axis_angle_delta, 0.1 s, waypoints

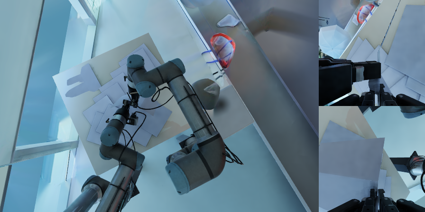R 419 -78 290, -40 35 -85, -64 56 53, 9. L 451 -49 269, 46 -40 -79, -60 52 -61, 9. Camera 244 -137 1286, 11 -6 -99, -49 -87 0

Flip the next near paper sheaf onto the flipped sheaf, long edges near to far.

right position: 3.4 2.8 0.1; rotation: -0.59 -0.74 0.31 16.3; gripper: 0.4
left position: 3.6 2.7 0.4; rotation: -0.60 -0.74 0.30 16.5; gripper: 0.0
